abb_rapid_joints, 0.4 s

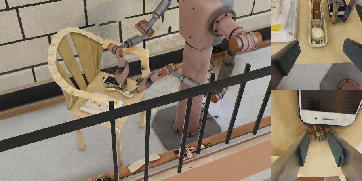R joints 128 -89 -116 -58 18 99 65, 429 -198 66, -10 0 -99, -69 -72 7, 31. L joints -90 -97 153 -90 14 55 -17, 403 -60 132, 44 -51 -74, -76 -65 0, 72. Camera 1052 1472 1625, -29 -68 -67, -92 39 0
T_ROB_R: MoveAbsJ [128.4,-89.4,-115.7,-58.2,18.3,99.0,65.2], vmax, fine, tool0;
T_ROB_R: g_MoveTo 30.9;
T_ROB_L: MoveAbsJ [-90.0,-97.1,152.8,-90.2,14.3,55.3,-16.5], vmax, fine, tool0;
T_ROB_L: g_MoveTo 71.5;

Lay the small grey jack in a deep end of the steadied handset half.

T_ROB_R: MoveAbsJ [128.4,-89.4,-115.8,-58.2,18.3,99.0,65.2], vmax, fine, tool0;
T_ROB_R: g_MoveTo 25.2;
T_ROB_L: g_MoveTo 69.9;
